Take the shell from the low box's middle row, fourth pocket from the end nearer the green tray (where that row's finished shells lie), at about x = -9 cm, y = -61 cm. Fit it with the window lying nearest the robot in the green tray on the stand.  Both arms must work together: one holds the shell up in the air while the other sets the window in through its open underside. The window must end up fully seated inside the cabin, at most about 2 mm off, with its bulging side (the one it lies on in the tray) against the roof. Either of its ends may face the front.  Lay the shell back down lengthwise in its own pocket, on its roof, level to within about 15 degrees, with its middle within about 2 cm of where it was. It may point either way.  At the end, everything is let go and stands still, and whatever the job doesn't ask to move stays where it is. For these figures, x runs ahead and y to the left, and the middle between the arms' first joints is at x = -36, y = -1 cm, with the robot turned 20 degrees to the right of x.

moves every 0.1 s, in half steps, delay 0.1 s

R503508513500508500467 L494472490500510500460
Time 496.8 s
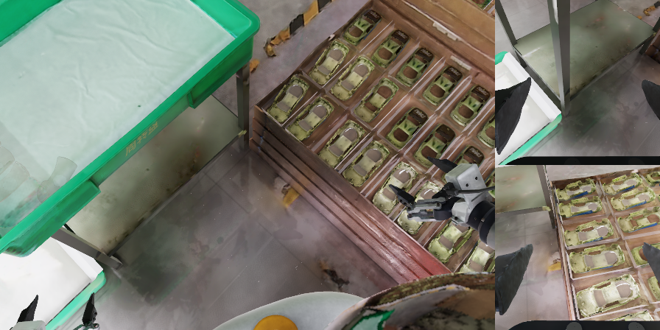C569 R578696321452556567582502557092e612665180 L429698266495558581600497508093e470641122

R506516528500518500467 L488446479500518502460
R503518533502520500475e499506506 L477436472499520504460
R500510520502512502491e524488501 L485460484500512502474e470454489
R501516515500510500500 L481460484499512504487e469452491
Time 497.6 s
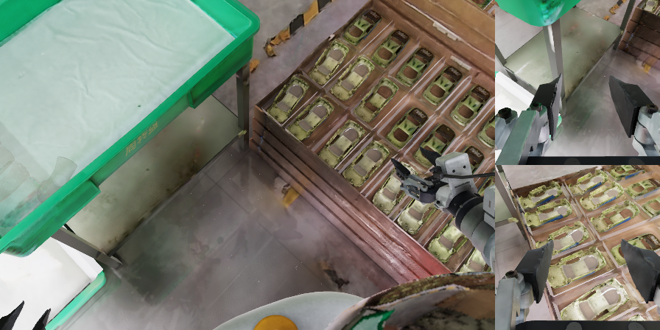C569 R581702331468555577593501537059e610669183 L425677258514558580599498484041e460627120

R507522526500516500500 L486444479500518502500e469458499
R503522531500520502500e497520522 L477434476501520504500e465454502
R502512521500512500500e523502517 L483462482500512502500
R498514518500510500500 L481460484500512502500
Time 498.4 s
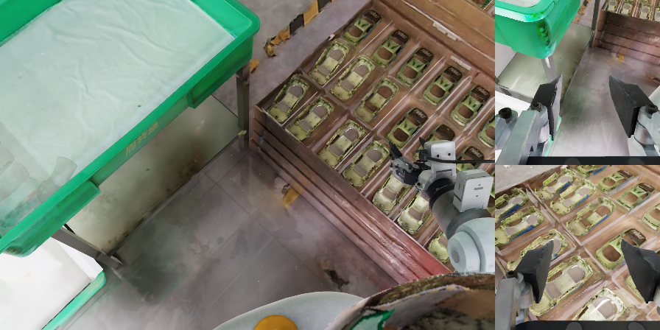C569 R584708342487555583599501515059e608676190 L420656250533559574592500460041e448618122

R506528536500522498500 L494442517497528503500e419454533
R499520533502518502500 L488452518499522504500e434452528
R498518526500516502500e505518534 L494480536495514503500
R508520530500520500500e511518541 L505492559495514505500
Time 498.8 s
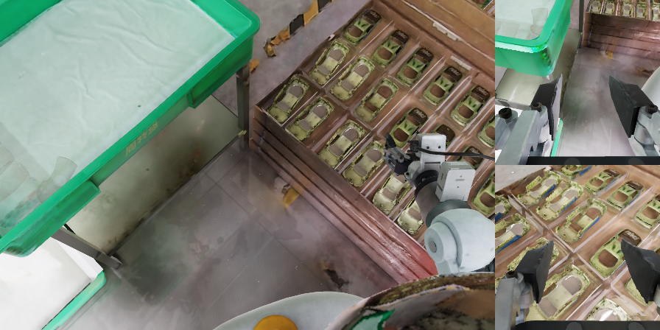C569 R585712348498555584600500502059e604681196 L419647253542561567584501446041e436611127

R501522533500518500500 L513494570494518507500
R498516520500510502500 L504498540497510503500e453474537
R500514518500512502500e506512528 L503500542497508503500e457476536
R509520523500518500500e504516538 L505504559495510505500
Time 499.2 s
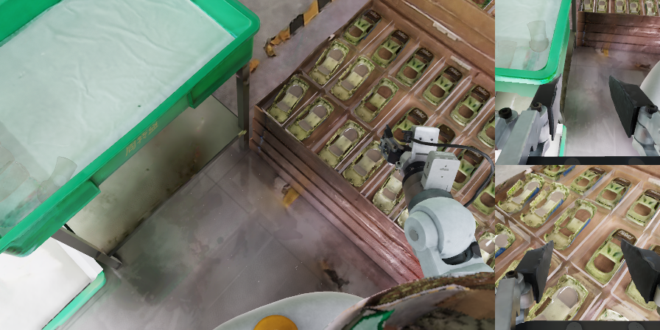C569 R586715353508555583599501490059e603685202 L421647265546565561579501439041e422608137

R504522528498518500500 L515504571495514505500
R500516516498512502500 L505502542497508503500
R499514512498512502500e506510530 L505502544497508503500
R510520512496516501500e508510537 L507504561495510505500
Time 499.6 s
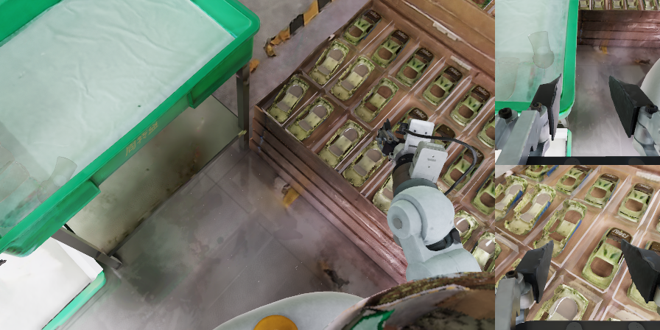C569 R588719356518555581598501478059e600688209 L423647276549568555574502433041e411607148

R504522517496516501500 L513504570495514505500
R502514511498512502500 L505500544497508503500
R501516506497512503500e506506528 L505500544497508503500
R511520506495516503500e510508537 L507504559495510505500
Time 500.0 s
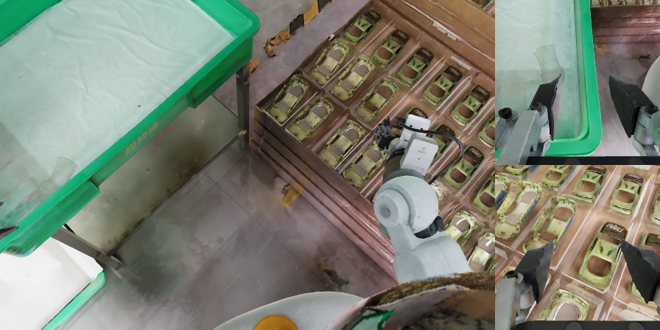C569 R589722358526558577595501468059e598691215 L425648287551571549568502427041e402608162

R510522510493516503500 L513504570495512503500
R503514507495512503500 L505500544498506502500
R503516505495512503500e505506532 L503510544492504507500
R511522505493518505500e509506541 L506520557487506513500
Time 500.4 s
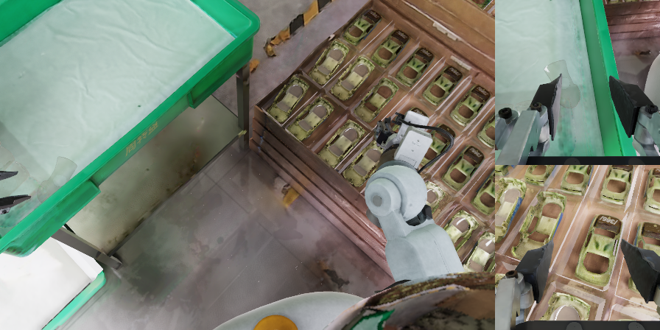C569 R591726359532561572591502458059e597692220 L427650298551574543564501423041e396609177

R510520508493516503500 L515518561489508514500
R503512507496510501500 L504508536494504507500
R505518503495514503500e507502534 L502518519492498510500
R509522504493518505500e511502543 L501532515486494517500e497478534
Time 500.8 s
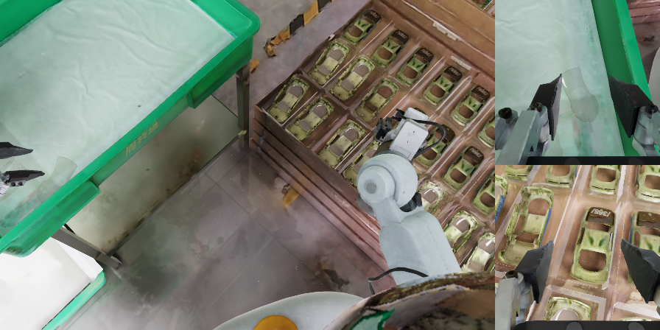C569 R593730360539565565585502448059e596694227 L429653307546582535561500421041e393609192

R510516508494514501500 L511530515486496517500e499438533
R505510505498508502500 L505518507492498510500
R503514503497508503500e515498526 L498516502492496510500
R506514501495510503500e519498533 L500518502492496510500
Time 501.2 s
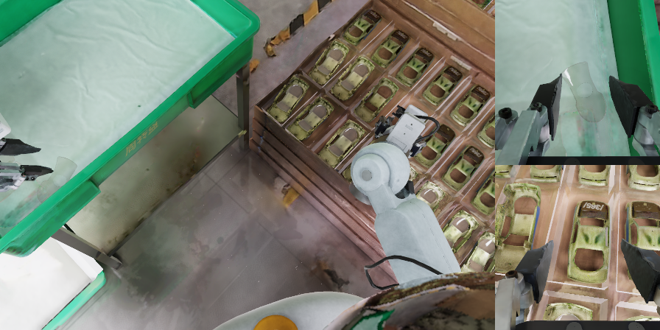C569 R595733361543568559580502440059e597694233 L430659310537588530563500423041e392600197

R507506506496508499500 L500516500494498511500
R501508504498508502500 L500514500494498509500
R502510502498508502500 L502512500494498507500
R503510503498506502500e506498520 L502512502494498507500
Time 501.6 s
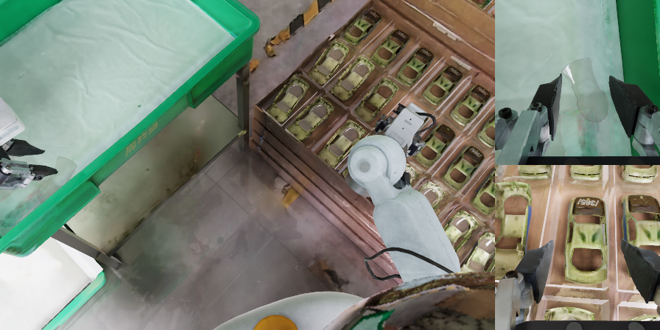C569 R596735361546570555576501435059e598694238 L430662310531591526565500424041e394589200

R503508503498506502500e510498521 L500514500494498507500
R505504503498506500500 L500510500495498505500
L500504500
Le505486503
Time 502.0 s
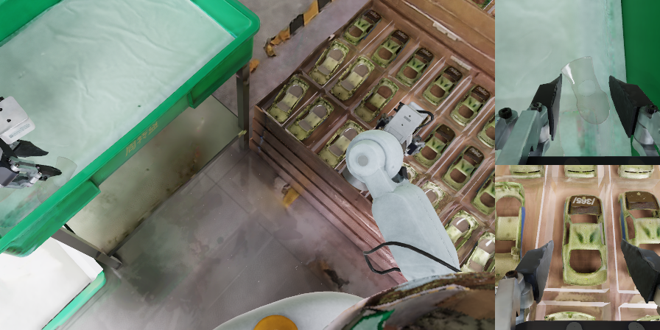C569 R597736362548571552574500432059e598694240 L430664310527593523566500425041e396582203

hold
hold
hold
hold
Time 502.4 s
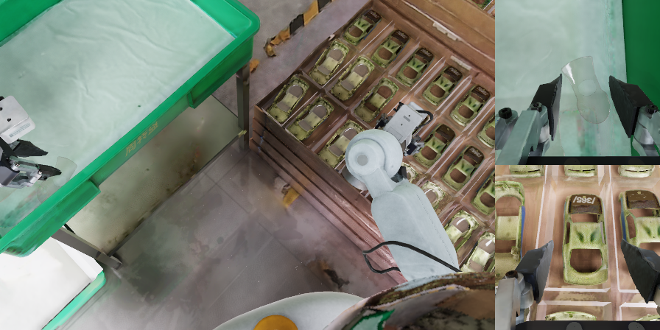C569 R597736362548571552573500432059e598694241 L430664311527594523566500425041e396581204

R500506502 L500502500500498502500
R502510502 L500502500
R501512504 L503502497498496500500
R501510504 L498504498e512470503
R501510506 L497504497500496502500
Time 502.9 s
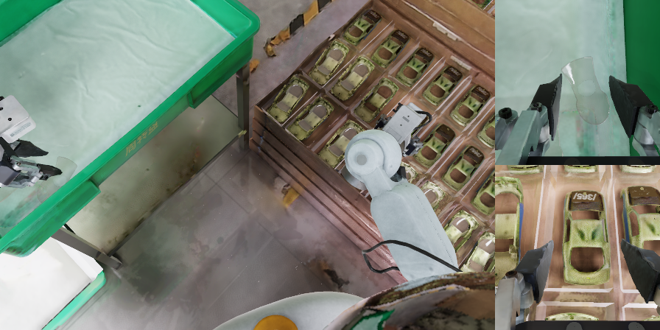C569 R597738362548571551573500432059e597694241 L430664311526594523568499426041e397579204

R501510506 L497504497499496504500
R501510504500502500500 L500504498498496502500e513472507
R503510505 L500504498498494500500e517462508
R501510506e508498510 L494502499
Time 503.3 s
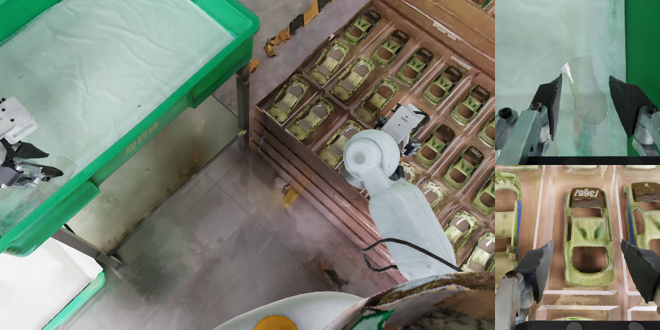C569 R597740363548572551573500431059e597694242 L430665310525594523570499428041e399574205

R503510505e510498510 L497504497498496502500
R503510505 Le514470509
R501508504 L500502500500496502500e520462511
R503506507 L495506497497490503500
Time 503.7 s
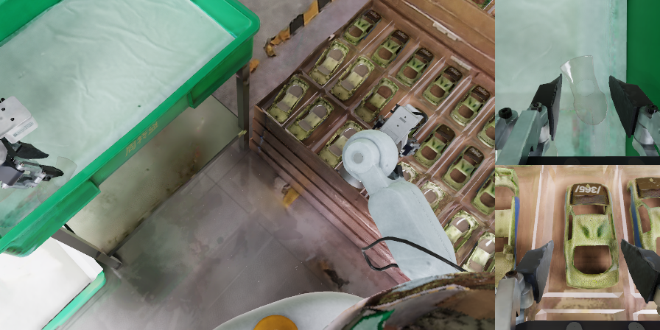C569 R597743364548572551572501431059e598694243 L430665310524594523571499430041e401570206

R502506509 L495512495493484503500
R503504507 L498510498495486503500e520466513
R500500508 L498508498495488503500e528454514
R495500511 L495508495495486503500
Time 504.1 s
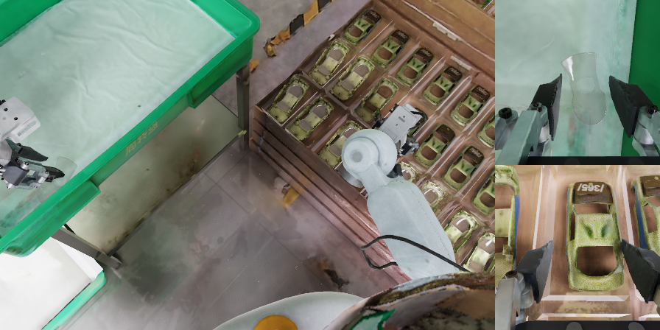C569 R597744365548572551572501431059e598694244 L430667310521595522577498436041e403565207

R494498511 L491510494495484503500
R494498507 L495506495497490503500e531454515
L493506494495488503500e533454518
R500500500e510498508 L489510494495482505500
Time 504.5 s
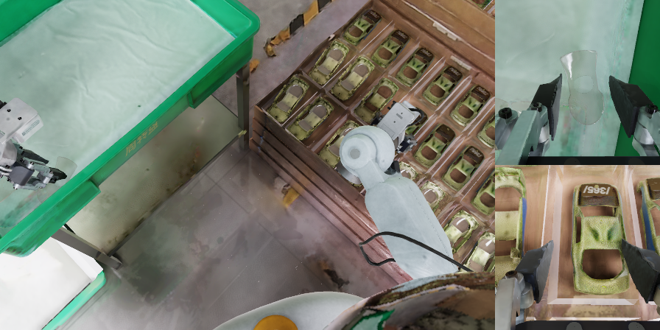C569 R596744366548572551572501431059e597694245 L430668309519596521582497443041e408559210

Re511496506 L489510495495484505500
R508498500 L493508494495486503500e534460522
R511500498 L489508494495482503500e540456525
R513502495 L487508493495482505500
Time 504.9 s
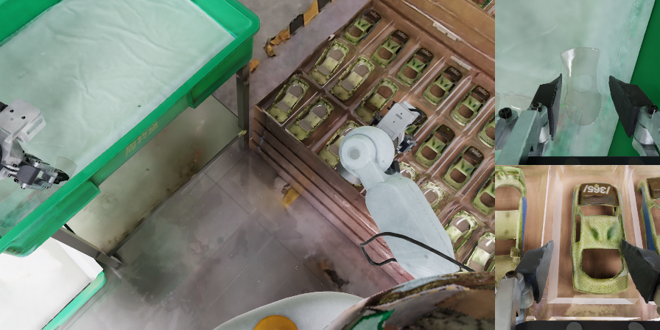C569 R596744366548571551572500431059e598694246 L429670309515597519587496452041e412554214

R509504496 L489510495497490503500
R505506497 L491510496e534468522
R504508499 L492510498e543460528
R505510497 L486510497
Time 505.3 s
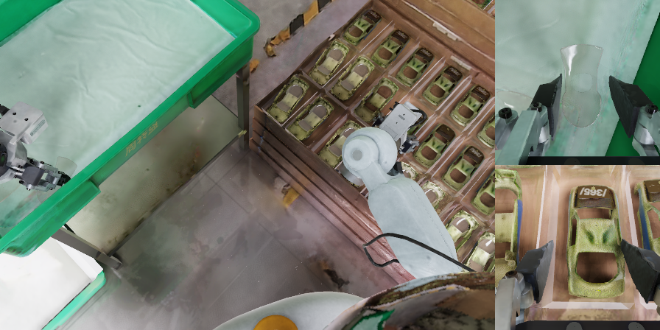C569 R597744366548571551573501431059e599693245 L429673309514597518589495455041e416550218

R507510497 L486512497
R505508497 L490508498e538472525
R505506497 L490502500e540470521
R505504497 L484498497
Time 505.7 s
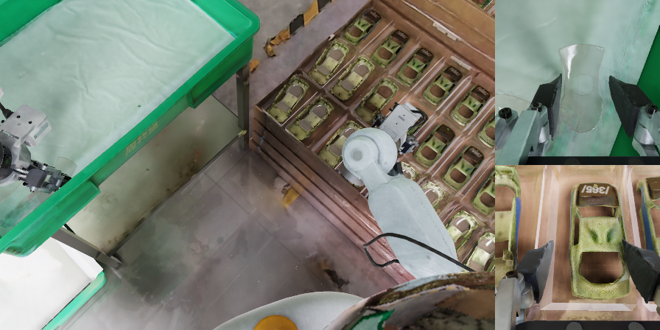C569 R598745366548571551573501431059e599693245 L430675308514597518589495455041e421546221

R505504497 L486496499
R505502497 L488496499
R505502497 L487496501
R505502497 L492498500
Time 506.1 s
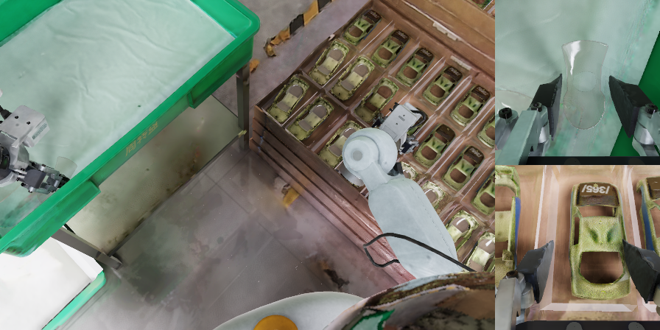C569 R598745366548571551573501431059e599693245 L429675308513597518590496456041e422545222

R503502497 L494498501
R503502497
R503502497
R503502497
R503502497
R500500500500502500489
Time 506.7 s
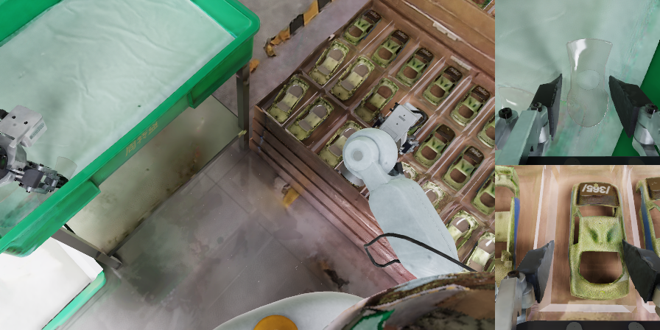C569 R598745366548571551573501431058e600693245 L428674308513597518590496457041e423545222

R498500502500502500489
R492500507500500500493
R482496515
R482494515
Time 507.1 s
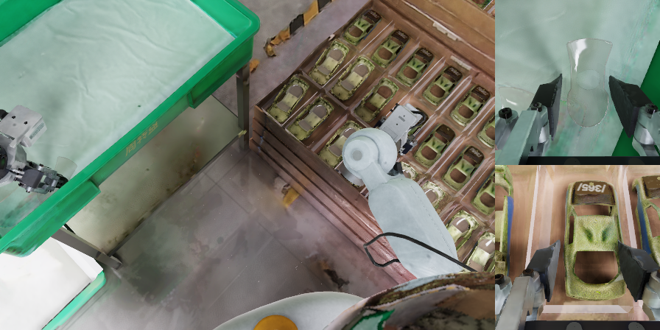C569 R598746366549571550572500430048e599693245 L428674308513597518590497457041e423545222

R487492512
R493478505
R493462503
R495468503
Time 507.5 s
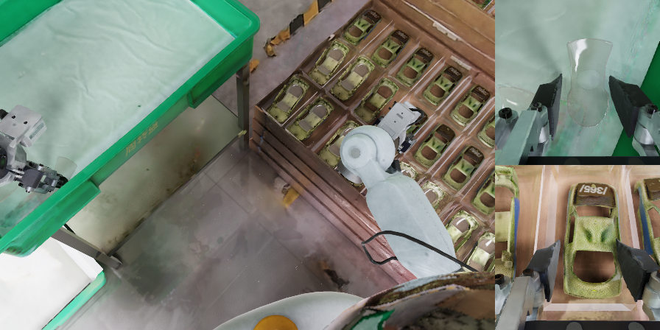C569 R598744366549571550572499430048e599693246 L428674308513597518590497457041e423545222

R500482502
R500490498
R497492503
R495494505
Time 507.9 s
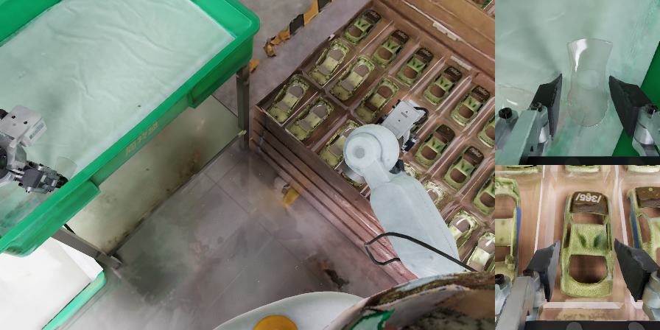C569 R598741365549571550572500431048e599693245 L428674308513597518590497457041e423545222

R494494507
R494494507
R494494507
R494494507
R495494505
R497496505
R497498503
hold
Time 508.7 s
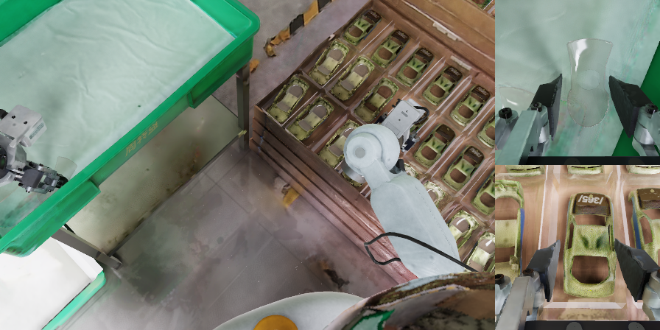C569 R598741366548571551572500431048e599693245 L428674308513597518590497457041e423545222

hold
hold
R504500499500504500511
R509502498498508500511
R509502498498508500508
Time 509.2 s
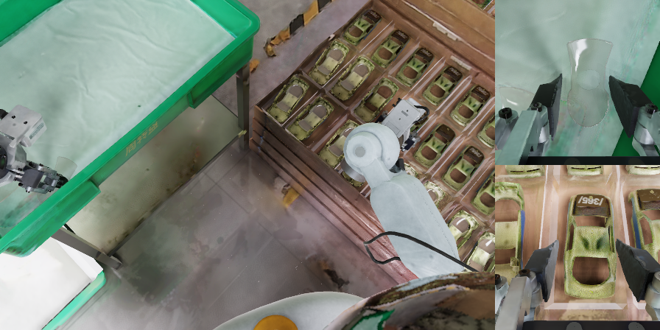C569 R598740366549571550571500430053e599693246 L428674308513597518590497457041e423545222

R504506499
R502512498
R500510498
R500510498
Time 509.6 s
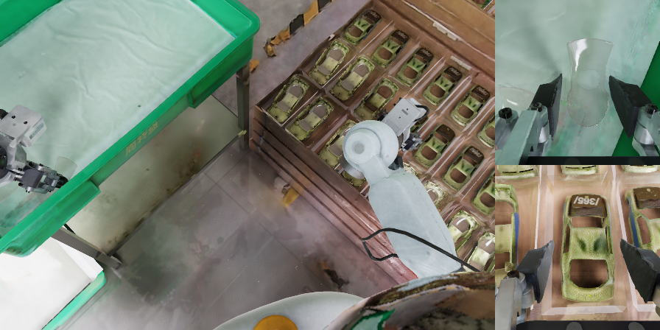C569 R599741366550572548569500428058e598694247 L428674308513597518590497457041e423545222

R498512498
R498516498
R498516498
R499516496
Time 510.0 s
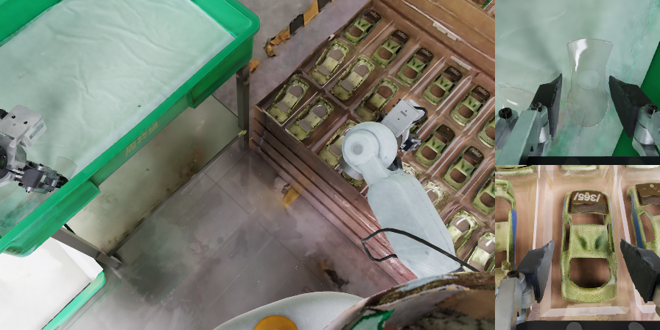C569 R599743366550572549569500428058e598694247 L428674308513597518590497457041e423545222

R498514498
R499510496
R499506496
R498504498
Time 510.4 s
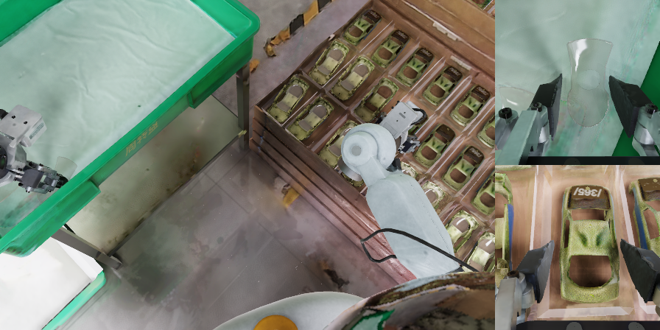C569 R599745366550572549569500428058e598694247 L428674308513597518590497457041e423545222

R498504498
R499504496
R501502496
R500502498
hold
R500504498500500500460 L500500500500500500460
R500504498500500500460 L500500500500500500460
R500504498500498500460 L500500500500500500471e525484516
R500504498500500500460 L500500500500500500470e525484516
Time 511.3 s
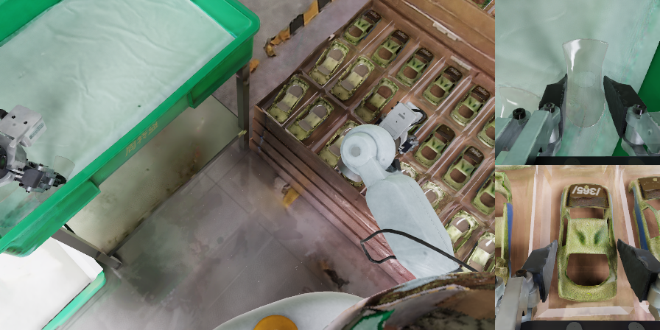C569 R599745366550571549569500428053e598694246 L428674308513597519590496457031e423544222

R500504498500500500460 L498500498500500502470
hold
hold
hold
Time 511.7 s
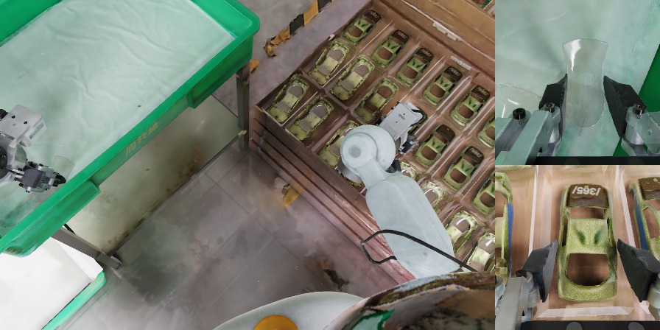C569 R599745366550571549569500428053e598694246 L427674308512598519590497457031e426543224

hold
hold
hold
hold
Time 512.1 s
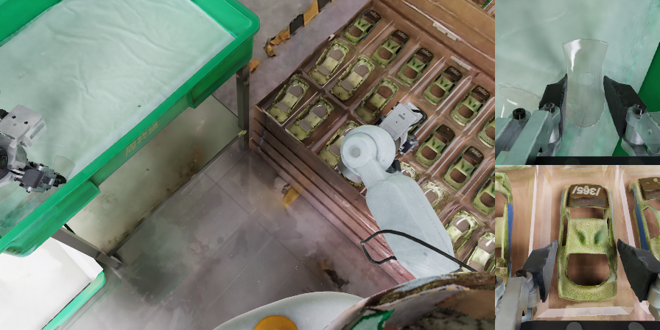C569 R599745366550571549569501428053e598694246 L428674308512598519590497457031e427542224

hold
R500456500502500492490 L498476502
R502408500503500486490 L497450505
R502380511510498475490 L494438509e550464497
R504378519514498466490e475504511 L496440507e561460503
R497398514512496464490e466506507 L496440507
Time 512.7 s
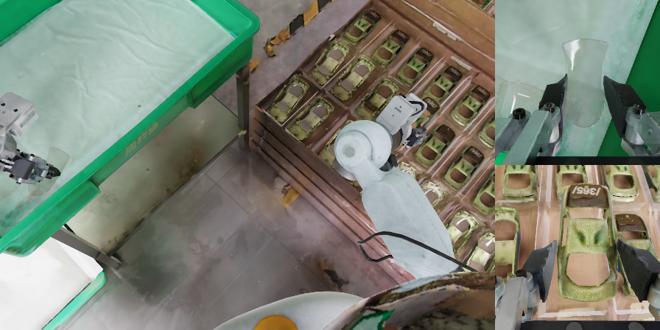C569 R601729365561562551569491428053e597694247 L428665309513597518590496457031e432538222

R492412508511498468490 L500440508
R492416507510498465490 L507440508e551472499
R490416506510498463490 L511440506500504500490e559470503
R489424502508498465490 L515444507500508502490
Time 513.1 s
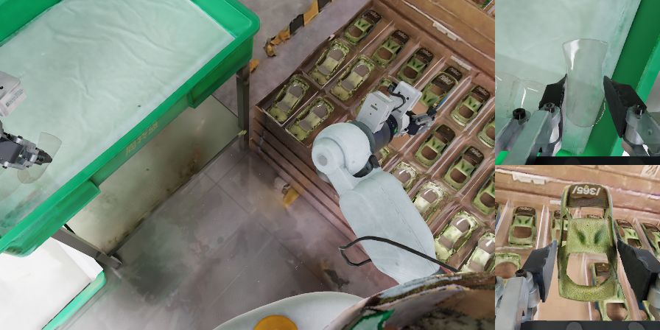C569 R600711366573539556566478428053e591695247 L430653310513597518590496456031e442532221

R490426500508498465490 L519448508502508502490
R488424499510496463490 L533452507502512500490
R486428499508496463490 L539456507502516500490
R487432495506496462490 L541466507502518500490e527490500
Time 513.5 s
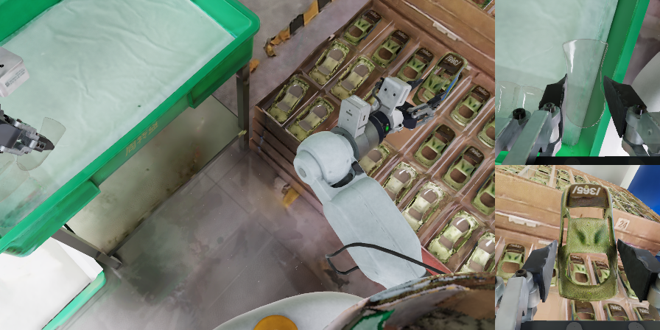C569 R598695366579514559560464428053e587695246 L436642311515597517586496449031e448529219

R485434493508496463490 L543472508502520500490e522492503
R481434492508496463490e503500486 L542478505500520500490
R481436492506496462490e503500484 L543478508500520500490
R480442489506494464490 L543480508502522500490
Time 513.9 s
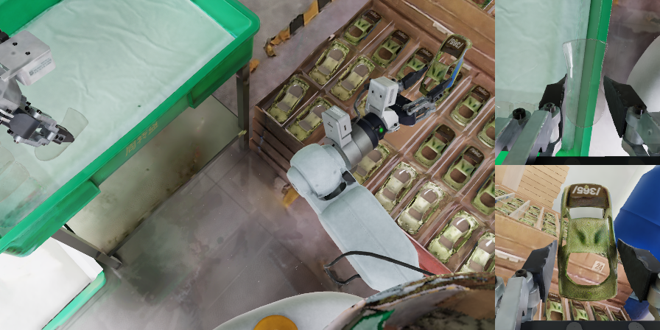C569 R594681364578488562550452428053e589695244 L445637311518597515578496438031e452527219

R478442489508494463490 L545480508502522498490
R476438487509494461490e516498481 L543480508500520498490e490502498
R474440486508494463490e508500473 L543478508502520500490e486504497
R477450483507494467490 L545480508502520498490
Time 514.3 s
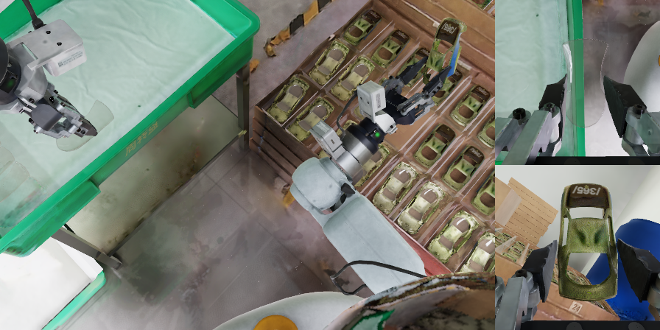C569 R589669362568464564539444427053e593695242 L455633312520597513567496426031e453527219

R475444484508494463490 L546480506500520498490
R469444481511492461490e529494482 L543480508500520500490
R466444478510492463490e520496474 L543480508502520500490e489504504
R472454477507494467490 L543480508502520500490e481508504
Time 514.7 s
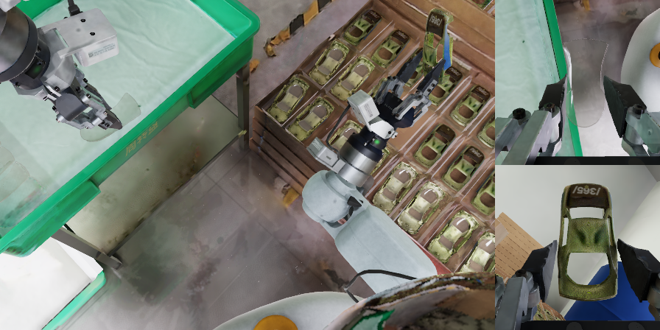C569 R582659358551444565527439426053e599694238 L464629313523597510556495417031e453527220

R468448479512492464490 L546480506500520498490
R462452477512490464490e534490485 L548480506500520498490
R459454474512490464490e526490477 L546482506502520498490
R465460472512492466490 L548484506502520500490e485508511
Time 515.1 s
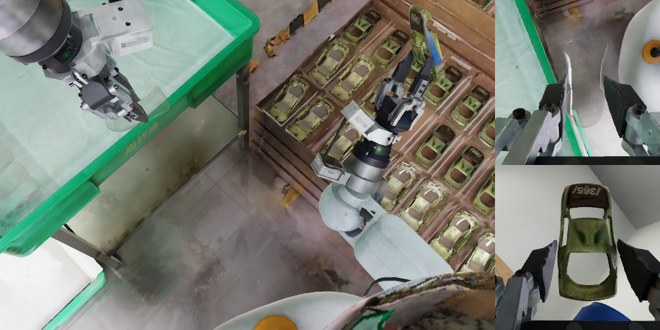C569 R574651354530428563515438423053e607691236 L474625314525596507543495410031e451528221

R463458471514492464490 L548484505502520500490e480510514
R456460470514490464490e529488488 L553482503500520498490
R452464469516490467490e518490482 L551484503500520498490
R460468467515494469490 L552486505502522498490e491508521
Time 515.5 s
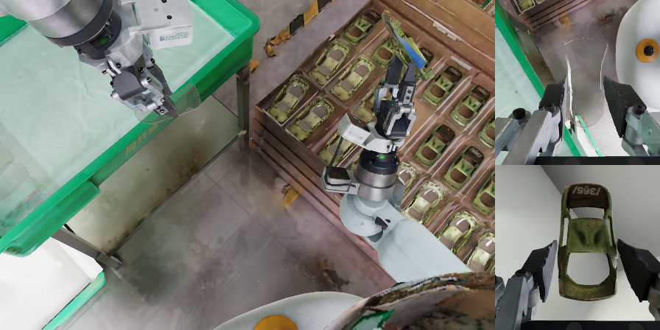C569 R564644348505418557504443418053e615688234 L484622314527596504529495404031e450529224

R454468467516492467490 L551486503502522498490e485512521
R449472464518490467490e522488493 L555484502500520498490
R445474461519490467490e507494485 L554486504502520498490
R453480463519494469490 L554486504502520498490e496510526
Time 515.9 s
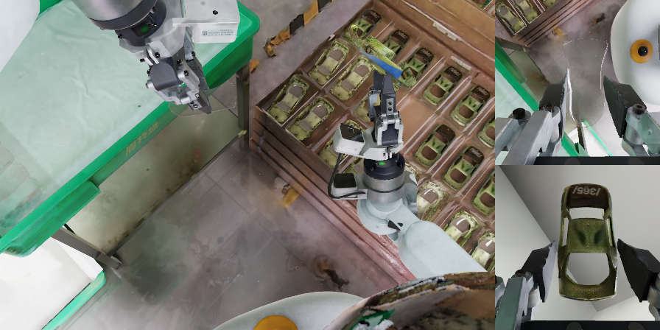C569 R553640340480414547497452412053e621685233 L495619314528596500514496401031e450530228

R449480460519492467490 L551486501500520500490e490514528
R446484459521492468490e511494496 L555486502500520498490
R442486456521492468490e494502489 L554486504502520498490
R449490460521496472490 L553486503502520498490
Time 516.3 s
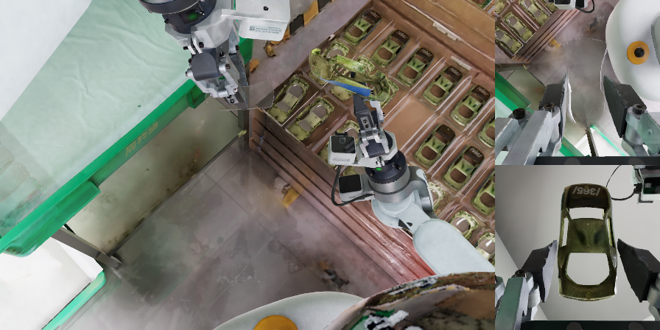C569 R541638332456417533492467406053e625683233 L506616314528596496499496400031e451532234

R448492458523496470490 L553486503502518498490e500514535
R467494474516496483490e487508493 L532490503500510500490e486518528
R465494472516496483490e474516488 L528510504
R452500465521500478490 L530528511
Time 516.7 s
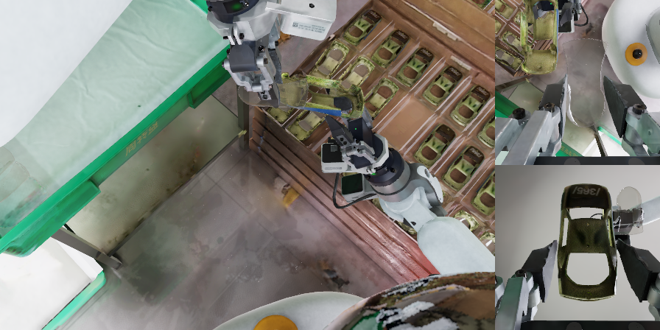C569 R531639325440423521490480402053e625683233 L515615314528596494489497401031e452534239

R469494473516500485490 L524526503
R471496475514498485490 L515530499e484516519
R462500469516496481490e485508495 L509536504e477520520
R466498470516496485490e475514490 L510538500
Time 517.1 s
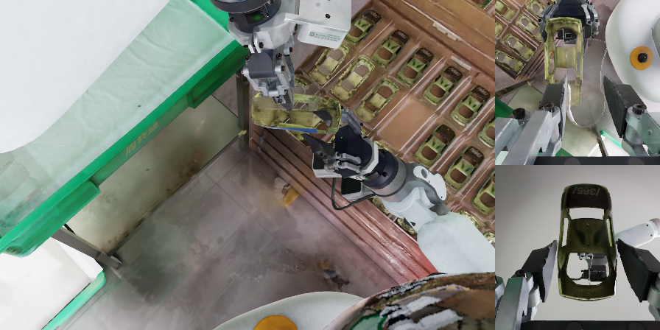C569 R523641319429431513489492401053e625683232 L519621315528596494489497401031e452536243

R481492484512500492490 L506524499
R493490492507500495490 L504522499
R498490498 L502524500
R500490498e476512489 L502522498e485514511
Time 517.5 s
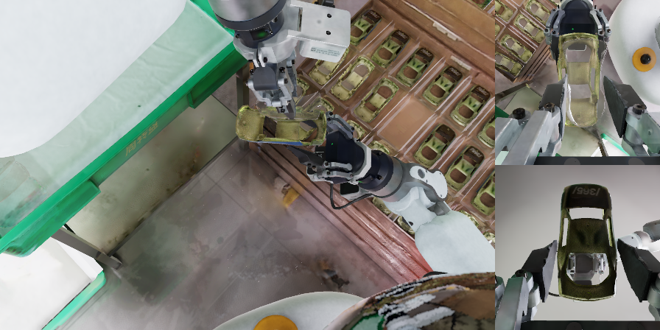C569 R519642316425434509490498401053e622684231 L520627315528596494489497401031e450538245

R500492498e470514485 L502518500e483514511
R502490500 L502514500
R500492498 L500512500
R500494498 L500512502
